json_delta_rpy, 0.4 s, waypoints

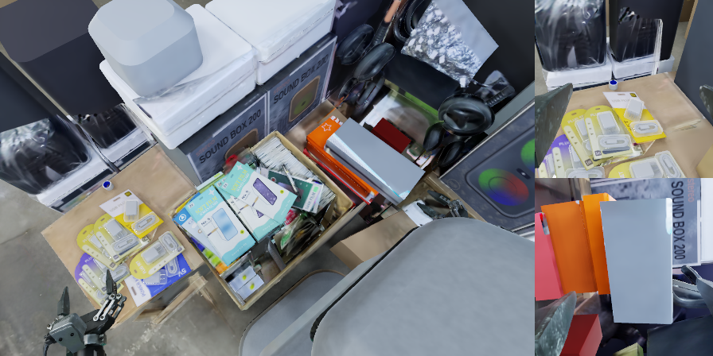R 91 -494 153, 98 17 -11, 11 1 99, 88. L 416 336 349, 92 -25 -30, -25 -97 4, 88. Camera 132 72 1051, 31 -24 -92, -61 -79 0

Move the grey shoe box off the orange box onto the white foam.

{"right": {"position": {"x": 71.2, "y": 15.4, "z": 2.2}, "rotation": {"roll": 1.0, "pitch": -5.0, "yaw": -0.1}}}
